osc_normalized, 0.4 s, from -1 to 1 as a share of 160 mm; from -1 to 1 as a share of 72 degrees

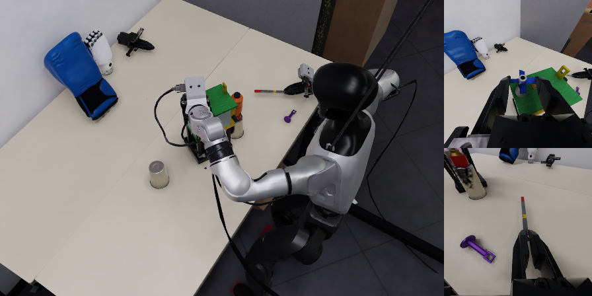R 256 -283 38, 80 43 -42, 48 -88 0, 8. L 402 67 275, 60 -69 -40, -76 -65 -1, 42. Camera -96 729 1237, 29 -48 -83, -85 -52 0

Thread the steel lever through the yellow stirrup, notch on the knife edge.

[0.000, 0.000, 0.000, 0.000, 0.000, 0.000, 1.00, 0.004, -0.003, -0.029, 0.000, 0.000, 0.000, 1.00]
